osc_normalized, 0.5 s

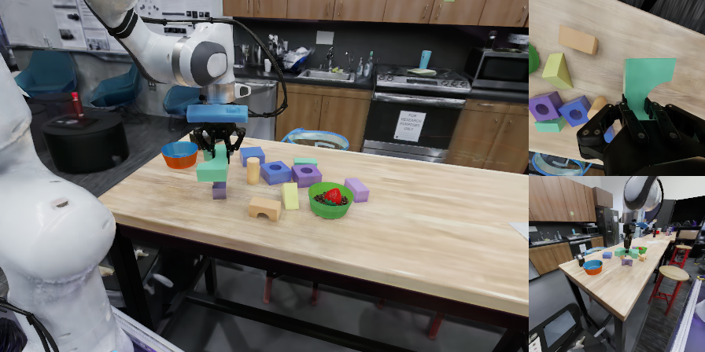R 473 34 107, 1 1 -100, -46 89 0, 34. Camera -141 -401 478, 78 38 -49, 45 -89 2

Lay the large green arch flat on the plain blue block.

[0.436, 0.020, 0.076, 0.023, 0.009, -0.400, 0.99]
